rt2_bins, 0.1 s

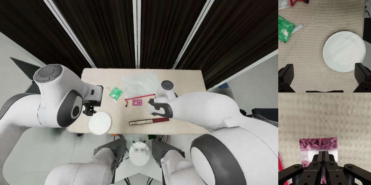R 439 -141 31, 0 0 -100, -100 -2 0, 1. L 333 257 307, 0 1 -100, -100 -1 0, 85. Camera 197 10 866, 36 1 -93, 3 -100 0

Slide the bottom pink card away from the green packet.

0 128 128 127 128 128 128 254 128 128 128 128 128 128 0
